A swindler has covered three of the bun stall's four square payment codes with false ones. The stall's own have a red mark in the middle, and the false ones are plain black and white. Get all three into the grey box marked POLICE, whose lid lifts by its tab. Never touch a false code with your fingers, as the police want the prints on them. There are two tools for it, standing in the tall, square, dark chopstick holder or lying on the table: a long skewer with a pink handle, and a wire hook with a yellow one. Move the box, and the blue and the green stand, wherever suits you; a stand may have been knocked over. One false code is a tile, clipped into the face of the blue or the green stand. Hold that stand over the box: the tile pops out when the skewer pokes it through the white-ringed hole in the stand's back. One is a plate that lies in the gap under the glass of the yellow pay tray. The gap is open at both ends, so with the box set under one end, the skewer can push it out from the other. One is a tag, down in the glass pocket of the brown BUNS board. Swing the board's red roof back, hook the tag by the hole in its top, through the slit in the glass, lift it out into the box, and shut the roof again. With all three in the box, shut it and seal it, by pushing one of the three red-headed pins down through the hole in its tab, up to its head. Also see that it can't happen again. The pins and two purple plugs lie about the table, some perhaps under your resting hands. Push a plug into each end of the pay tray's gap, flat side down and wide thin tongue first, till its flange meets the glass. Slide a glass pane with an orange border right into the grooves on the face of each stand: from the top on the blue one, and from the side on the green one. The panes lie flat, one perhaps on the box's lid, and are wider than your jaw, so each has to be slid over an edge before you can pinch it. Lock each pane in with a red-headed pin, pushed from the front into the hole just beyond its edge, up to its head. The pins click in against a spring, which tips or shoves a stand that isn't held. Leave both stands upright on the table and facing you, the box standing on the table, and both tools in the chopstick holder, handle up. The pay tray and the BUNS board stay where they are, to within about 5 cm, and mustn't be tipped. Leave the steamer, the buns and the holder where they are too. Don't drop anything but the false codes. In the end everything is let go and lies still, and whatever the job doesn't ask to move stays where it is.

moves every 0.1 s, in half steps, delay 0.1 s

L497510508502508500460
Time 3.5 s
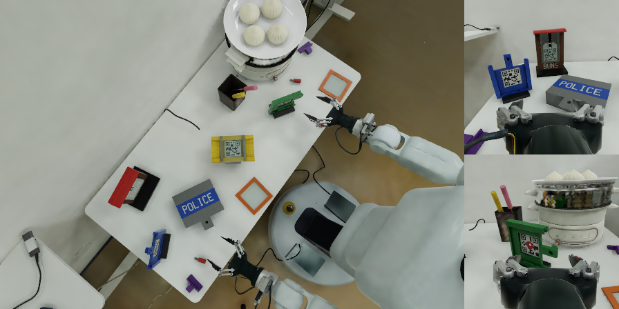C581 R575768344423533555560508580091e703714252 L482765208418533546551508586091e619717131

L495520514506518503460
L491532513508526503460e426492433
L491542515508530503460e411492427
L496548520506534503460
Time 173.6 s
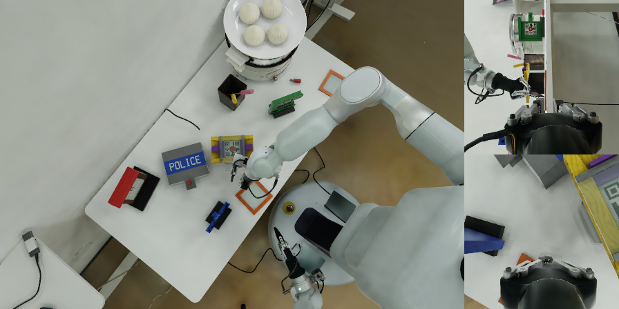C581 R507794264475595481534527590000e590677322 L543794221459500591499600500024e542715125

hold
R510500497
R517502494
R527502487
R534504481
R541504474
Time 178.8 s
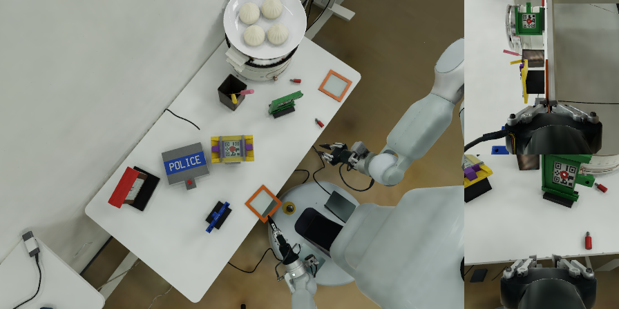C581 R586781302453579539568504573030e661674339 L535794233456500590499600499005e551718123

R555516557510512503500 Le517500492
R533510537506508501500 Le517500492
R525510533504506500500
R520506540506506503500
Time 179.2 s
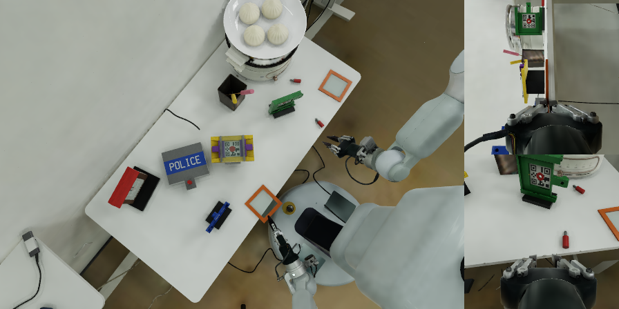C581 R594782311454576546573502569030e671672337 L535794233456500590499600499004e553718122

R524508544508508501500e531496489
R514506525504504500500e525502490
R510506519502504500500
R508504523504504502500
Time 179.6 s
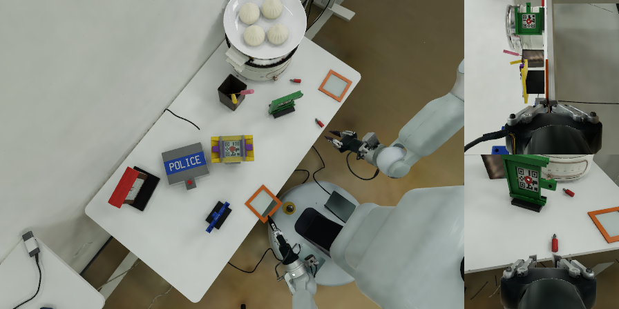C581 R597783317455574550575501566030e675672336 L535794233456500590499600499004e553718122

R506504525 Le513500493
R506504521502502500500 Le515500493
R506502521504504500500
R502502520e515502493
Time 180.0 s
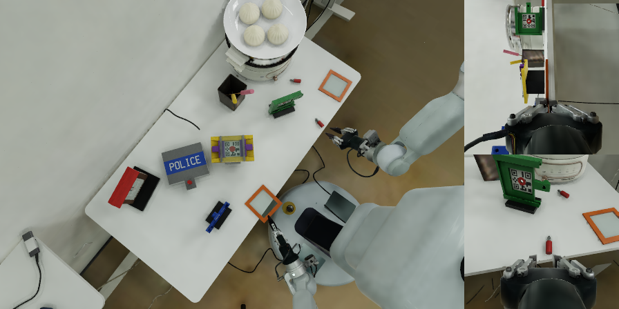C581 R598784321455572552576501565030e676671335 L535794233456500590499600499004e554718121

R502502516502502502500e517502492
R508504517
R505502511
R503502506
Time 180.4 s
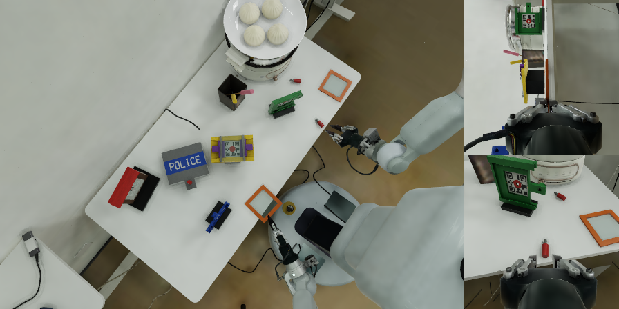C581 R598784324455571553577501564030e678671334 L535794233456500590499600499004e554718121

R502502504
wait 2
R495510510 L500482500
R491516515502502500500 L500462500
R482522520 L496438500498500498496
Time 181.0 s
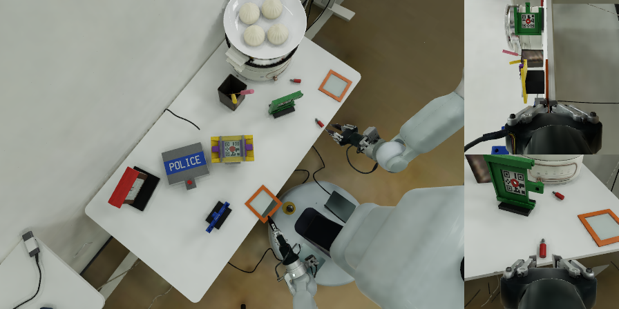C581 R599785325456571554577500563030e678671334 L535793233456502590500600498004e553716119

R478528520 L492422503497500494496
R476528524 L480416502492498483496
R473528526e492524495 L472418499486496477496e459410444
R482516516e501518494 L483436506493498487496e481442464
